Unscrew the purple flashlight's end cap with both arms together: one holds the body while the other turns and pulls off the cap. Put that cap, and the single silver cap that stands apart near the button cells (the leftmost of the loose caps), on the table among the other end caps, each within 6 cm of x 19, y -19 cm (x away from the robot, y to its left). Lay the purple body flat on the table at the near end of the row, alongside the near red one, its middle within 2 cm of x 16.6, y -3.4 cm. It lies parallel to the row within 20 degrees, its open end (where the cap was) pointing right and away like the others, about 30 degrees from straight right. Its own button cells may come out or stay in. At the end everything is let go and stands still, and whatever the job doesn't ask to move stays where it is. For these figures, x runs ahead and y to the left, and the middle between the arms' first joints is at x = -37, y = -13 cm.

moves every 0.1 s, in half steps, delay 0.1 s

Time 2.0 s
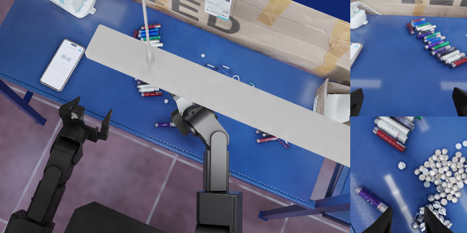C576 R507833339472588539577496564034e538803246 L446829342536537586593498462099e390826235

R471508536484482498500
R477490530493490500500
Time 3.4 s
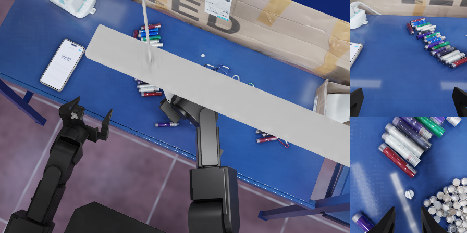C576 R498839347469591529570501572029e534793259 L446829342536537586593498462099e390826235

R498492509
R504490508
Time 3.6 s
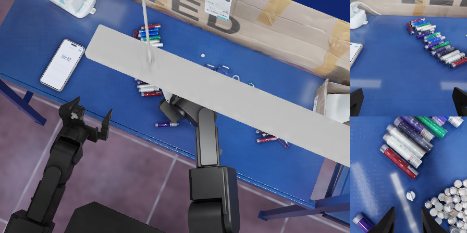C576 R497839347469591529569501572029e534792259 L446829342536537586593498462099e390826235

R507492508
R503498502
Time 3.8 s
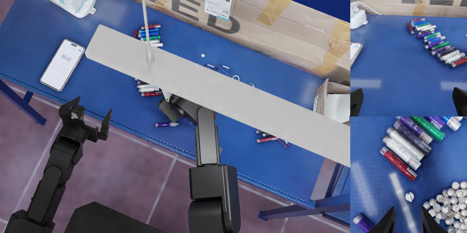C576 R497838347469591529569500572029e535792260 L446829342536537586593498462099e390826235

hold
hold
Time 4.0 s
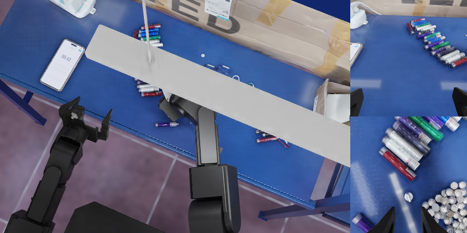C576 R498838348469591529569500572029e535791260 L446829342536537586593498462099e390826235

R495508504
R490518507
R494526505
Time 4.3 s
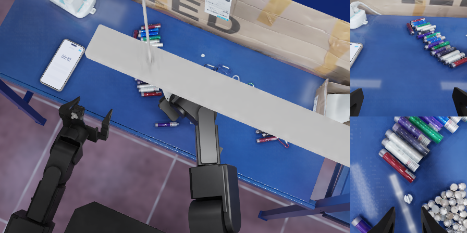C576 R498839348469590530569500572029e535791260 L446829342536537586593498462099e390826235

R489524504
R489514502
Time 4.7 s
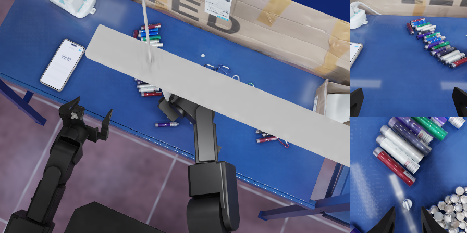C576 R497843349469590529570501572029e534790262 L446829342536537586593498462099e390826235

R494512501
R493512500e500488510
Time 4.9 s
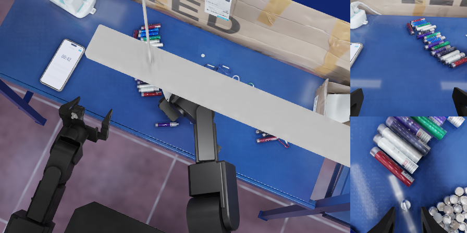C576 R497844349469590529570501572029e533790262 L446829342536537586593498462099e390826235

R493510502e499486512
R500510503
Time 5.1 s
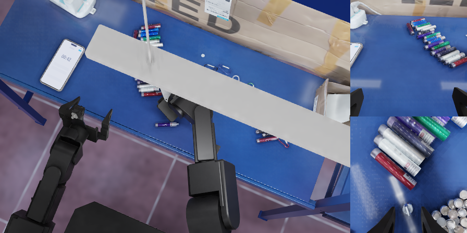C576 R496845349468590529569501572029e533789263 L446829342536537586593498462099e390826235

R503510502
R500508500
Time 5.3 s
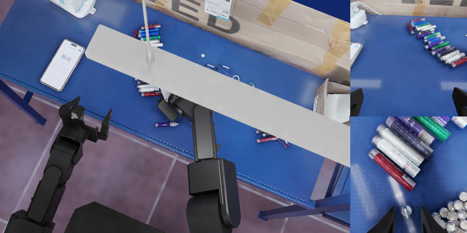C576 R497845350469590530570501572029e534788263 L446829342536537586593498462099e390826235

R496504499
R496502499
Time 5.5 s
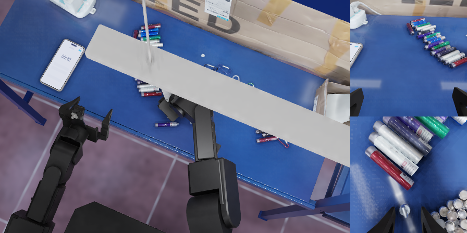C576 R497846350469590529570501571029e534788263 L446829342536537586593498462099e390826235

R494500501
R494500501
R494500501
R494500501
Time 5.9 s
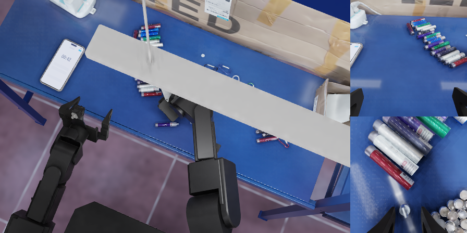C576 R497846350469591529570501572029e533788263 L446829342536537586593498462099e390826235

hold
hold
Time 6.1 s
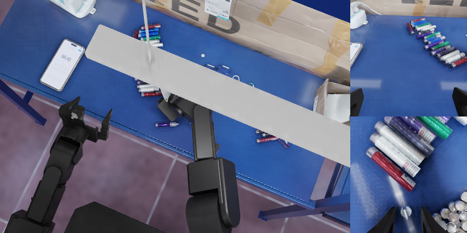C576 R496846350469591529570500572029e533788264 L446829342536537586593498462099e390826235

hold
hold
R500500500498498499471
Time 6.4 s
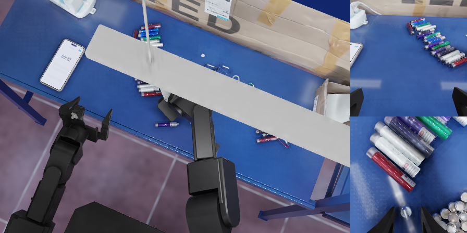C576 R496846350469591529569500572029e533788264 L446829342536537586593498462099e390826235

R500500500498500499471
R500500500500500500486
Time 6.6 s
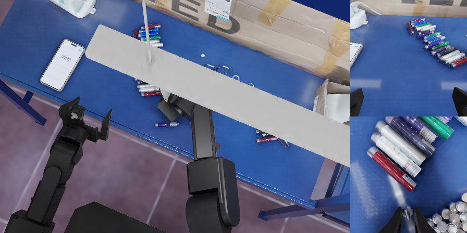C576 R496846350470591529569500572012e533788264 L446829342536537586593498462099e390826235

R498500499500500500490
R501500498500500500490
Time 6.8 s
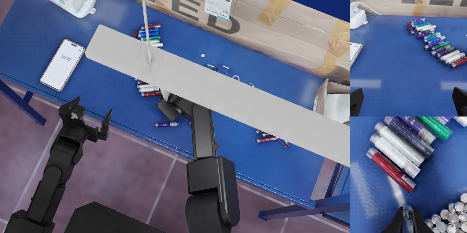C576 R496846350470591529569500572011e533787264 L446829342536537586593498462099e390826235

R500500497500500500490
R504490495 L521502496495514506494
R505482494 L540502490490528513494
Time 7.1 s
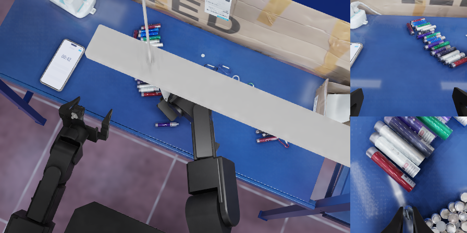C576 R497846349471591528569500572011e533787264 L446829341537538585592498461098e389826235

R505468494 L546494495494534515489
R515470486 L543490499496532515492
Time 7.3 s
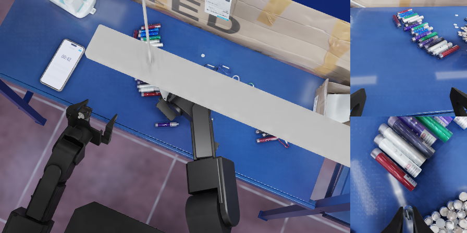C576 R496843349471592528568500573011e533788264 L451830340544544578587500451091e388826238

R532480474502510504490 L545496496494532515489
R536492462499518504490 L548502493492534517493
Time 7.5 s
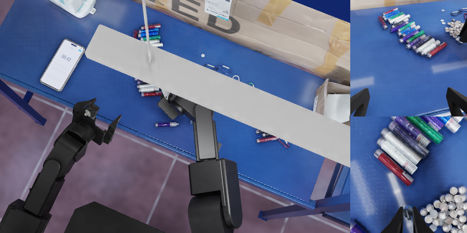C576 R498839349472591529570499572011e535789262 L456829339551548572581503441084e386825244

R537500453501524506490 L544502495492534517490
R539500454502528504490 L541504495492532517493
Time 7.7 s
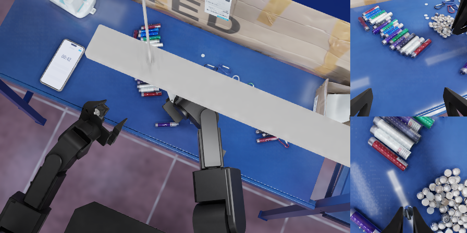C576 R503839346474592530575500566011e538793257 L462829337557553563572505431077e385824249

R541498451502530504490 L542504497492532517489
R541498451504530505490 L544506495491532518493
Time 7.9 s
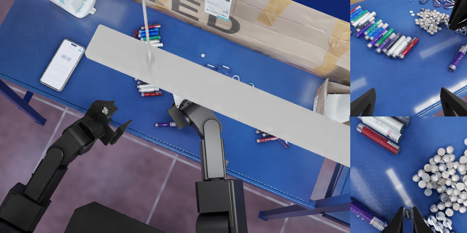C576 R507839342477592533582500557011e540798251 L467829336561558554563506423070e385822256

R541502451503530502490 L541506498491532518489
R541506451502530501490e518532436 L541506498491532516493
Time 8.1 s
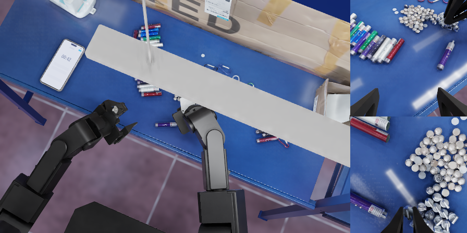C576 R511839338480591536588500547011e541802245 L472829334563563544553506415062e386821262

R531512458502518501490e523518450 L538508499492532517489
R527518463 L538510499491532518493
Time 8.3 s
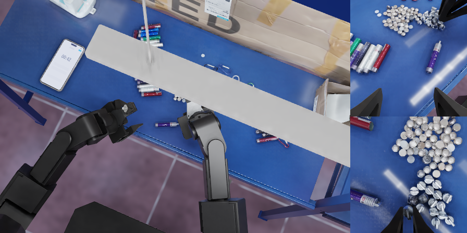C576 R516839334484591538593500537011e542804240 L477829333565568534541506409055e387819269

R514526471 L538510499491530518489
R508532473 L538510499491530518493
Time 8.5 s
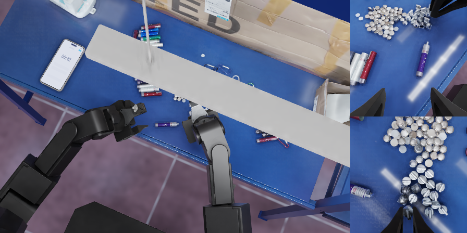C576 R519840332486591539593499536011e544805237 L482830331565572524529505405048e390816276

R503530480 L538514499491530518489
R505528484 L537514500492526514493
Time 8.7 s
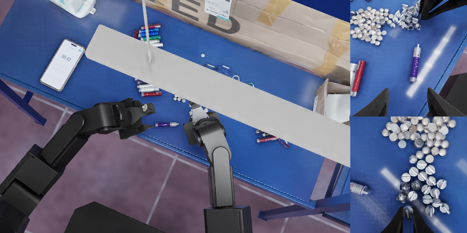C576 R519842331485591540593499537011e545805236 L486830330562577514518504402041e393814282

R504526485 L530512500492518511500
R504524485 L527516498495508506500
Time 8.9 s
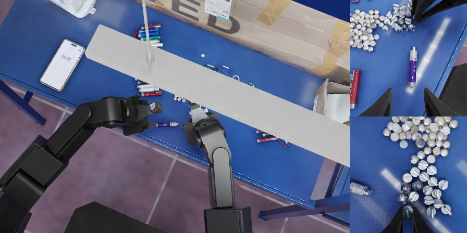C576 R518842331484590541593499537011e545805235 L488831331559580508509502400035e396811287

R505526484 L529514494
R506526485 L527512490497504500500e515492514
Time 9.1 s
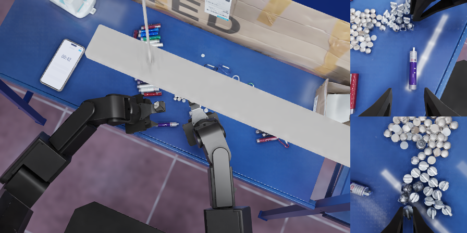C576 R518842331484590541593499537011e545805235 L490833331558581505508501400035e397810289

R506526485e512498491 L524508495e512488517
R506526485e512496491 L519506502
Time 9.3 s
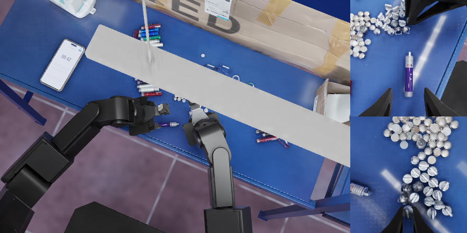C576 R518842331484590541593499537011e545805235 L492834330558581504506501400035e398809290

R509522484 L515506504
R510514490 L517508498499502502500
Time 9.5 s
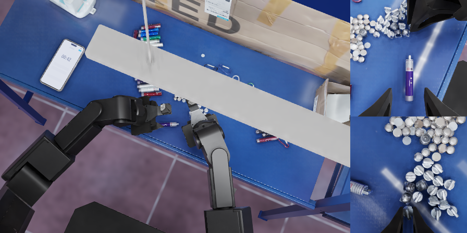C576 R518844331484590540593499538011e546805235 L493834330558581504506501400035e399809291

R507512490 L518506496
R507512490 L517500498
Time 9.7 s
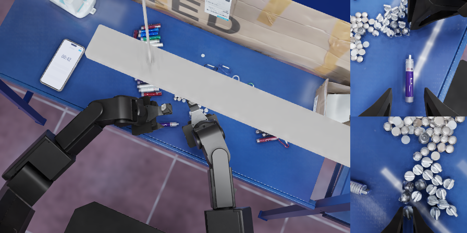C576 R518844331484590540593499538011e546805235 L494835330557582504506500400035e399809291

R508512493 L511498498
R506512492 L510498500
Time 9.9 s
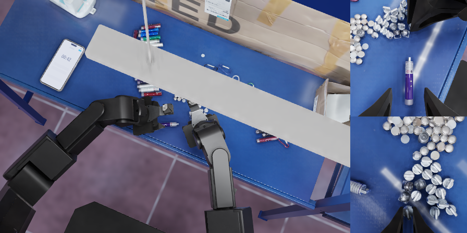C576 R519844330485590540593499538011e546805235 L494835330557582503506500400035e400809291

R502508494 L511498498
R501504496 L510498497
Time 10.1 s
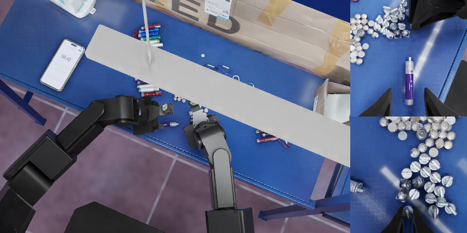C576 R519845330485591539593500537011e546805235 L494835331557582503506500400035e400809291

R498504496 L508498496
R498504496 L504500498
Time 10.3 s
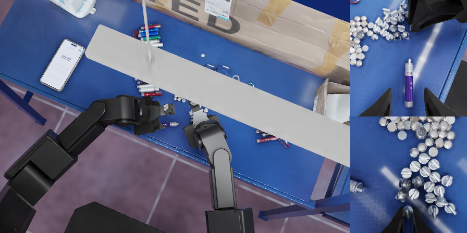C576 R519845330485591539593500537011e546805235 L495835330557582503505500400035e401808292

R498504496
R500504497
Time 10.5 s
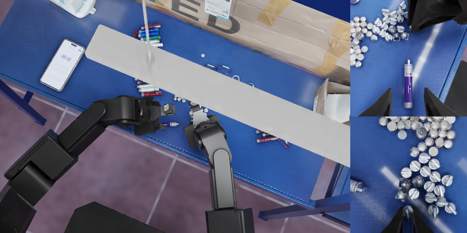C576 R519845330485591539593500537011e546805235 L495835330557582503505500400035e401808292

hold
hold
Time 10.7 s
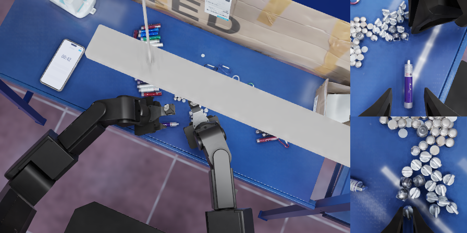C576 R519846330485591539593500537011e546805234 L495835330557582503505500400035e401808292

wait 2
R500500500500500500514
R500500500500500500513
R500500500502500501511
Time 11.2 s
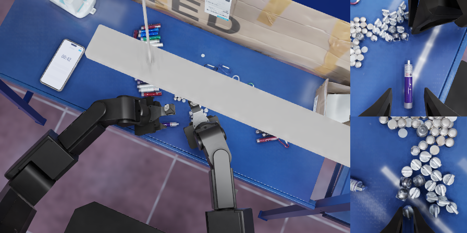C576 R519846330485591539593500537016e546805234 L495835330557582503505500400035e401808292

hold
hold
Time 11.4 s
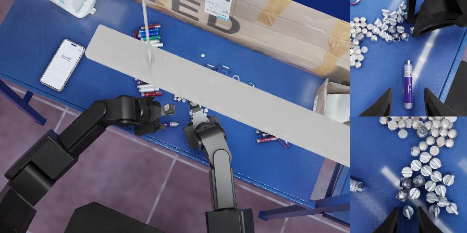C576 R519846330484591539593500537022e546805234 L495835330557582503505500400035e401808292

hold
hold
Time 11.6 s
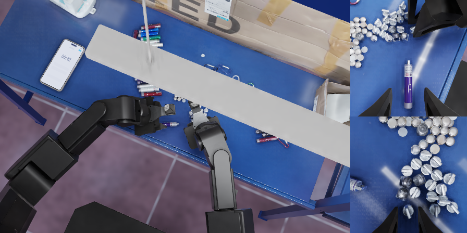C576 R519846329484591539593500537022e546805234 L495835330557582503505500400035e401808292

R499494502 L503514500
R499492502 L507526498500502500500
R499486502 L505534494
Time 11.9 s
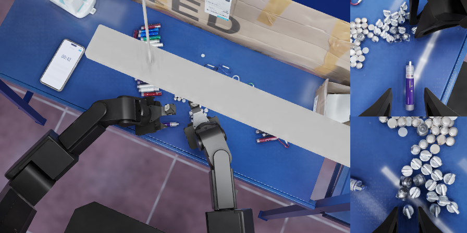C576 R519846329484591539593500537022e546805234 L496836330558581504505501400035e401809292

R499482502 L504534495
R499472504 L501530496
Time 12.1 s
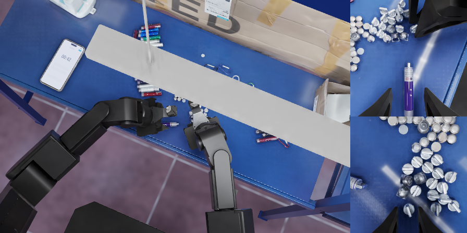C576 R519846329484591538593501537022e546805234 L497839330558581504505501400035e402809291

R500464507 L499530494
R502450504512494507500 L498526496
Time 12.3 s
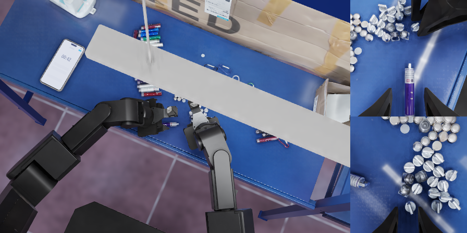C576 R519845328484592537593501537022e546805234 L497841331558581504505501400035e402809291

R506440502522486514500 L498524496
R516442499523488512500e540486473 L498520496
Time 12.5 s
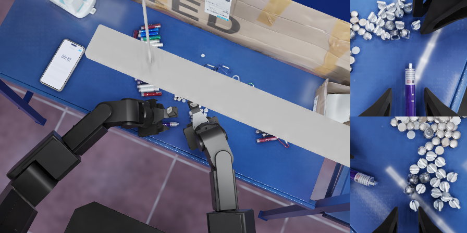C576 R518841328478589540591504541022e548805233 L497843331558581504505501400035e402809291

R514456495517490510500e532488477 L499516494
R502464494514488508500 L501514496
